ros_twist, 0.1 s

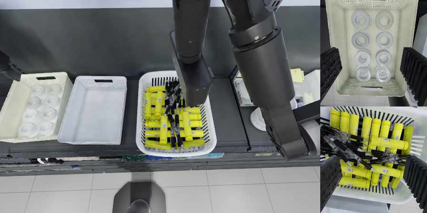R 469 -261 212, 3 -16 -99, -99 -17 -1, 60. L 534 254 203, 19 2 -98, 8 -100 -1, 58. Camera 256 -177 554, 45 -3 -89, -3 -100 2

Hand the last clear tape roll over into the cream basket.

finished: true
